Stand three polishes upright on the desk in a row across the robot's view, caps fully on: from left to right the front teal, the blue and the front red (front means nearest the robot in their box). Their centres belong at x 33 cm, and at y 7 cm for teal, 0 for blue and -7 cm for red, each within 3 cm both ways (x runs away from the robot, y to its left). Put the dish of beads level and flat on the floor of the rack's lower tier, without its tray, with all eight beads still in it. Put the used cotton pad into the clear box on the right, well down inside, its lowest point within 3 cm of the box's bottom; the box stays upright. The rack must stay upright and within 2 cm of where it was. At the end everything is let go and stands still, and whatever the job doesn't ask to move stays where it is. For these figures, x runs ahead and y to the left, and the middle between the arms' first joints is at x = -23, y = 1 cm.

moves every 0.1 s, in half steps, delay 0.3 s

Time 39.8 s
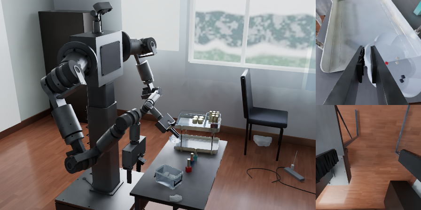C520 R474698565496600499466498406095e421678575 L538735747571564470461500408009e497685849

L527504499
L520502497
L523502498
L527504499500498500493
L527502499
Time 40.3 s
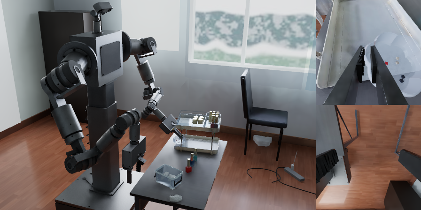C520 R474698565496600499466498406095e421678575 L544736746571564471462500408009e500684848

L520502497
L515504499
L513506500
L506506500
L503504501
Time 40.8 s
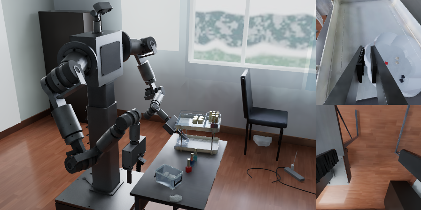C520 R474698565496600499466498406095e421678575 L550737746571564471462500407009e502683848

L500502500500498500523
L500500500500498500523
L500500500500500500507
hold
hold
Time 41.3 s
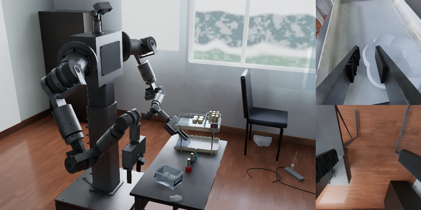C520 R474698565496600499466498406095e421678575 L551738746571564472463500407030e503683848

hold
L485488505500500500515
L468478511500500500515
L452468519
L438458524
L437458525501502502522
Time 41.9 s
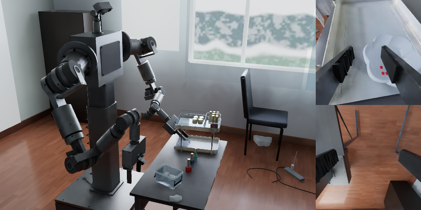C520 R474698565496600499466498406095e421678575 L547735747571564472463500407045e501684849

L436458523501502502522
L445466519500500500517
L457474515498500501513
L477486508
L494498502
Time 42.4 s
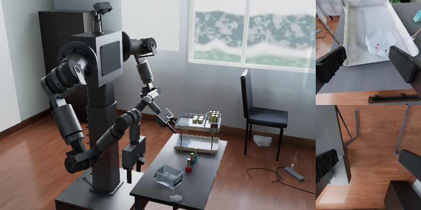C520 R474698565496600499466498406095e421678575 L531724754571564472463500407077e495685853

hold
hold
R512506504e506500504
R545520514504494499500e523498517
R583534530506486498500e544494533
R610546546506480498500e558490545
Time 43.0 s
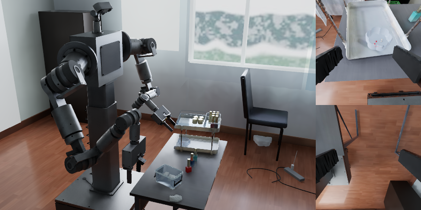C520 R475698565496600499466498406095e424678577 L528722755571564471463499407079e492686854

R626552561506478498500e568484554
R629554571501476497500e571478556
R620550574499474498500e566474555
R601542568497474499500e558474549
R577530555497480497500e543478538
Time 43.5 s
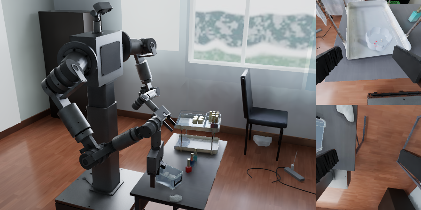C520 R505712578499600502484502401095e436675587 L528722755571564471463499407079e492686854

R545514537499488498500e525486523
R514504514e510494509
hold
hold
hold
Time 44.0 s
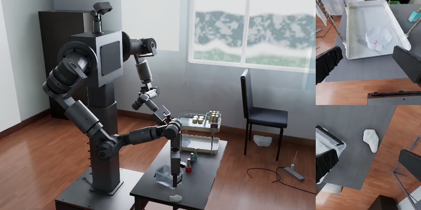C520 R522719590500600500499500400095e447670596 L528722755571564471463499407079e492686854

hold
R502512499500502500495
R503524497500506500495
R503528497500506500493
R501518497500504500493
R499518498498504501493
R504524499498506501493
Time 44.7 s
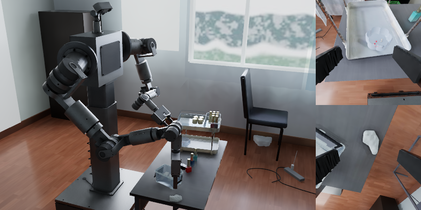C520 R523723589500600500497500400087e447671596 L528722755571564471463499407079e492686854

R504526499500506500493
R501518497500504500493
R499518498501504502495
R501524497500506500500
R503526497500506500500
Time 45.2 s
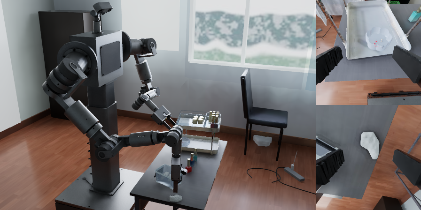C520 R524728589500600499493499400074e446671597 L528722755571564471463499407079e492686854

R502520499
R502518499500504500500
R503524497500506500500
R501526497500506500500
R502518499
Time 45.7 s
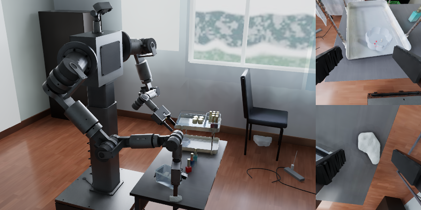C520 R524734588500600500488500401072e446671597 L528722755571564471463499407079e492686854

R500520500500502500495
R499524498500502500495
R499526498
R500518500
R500512500
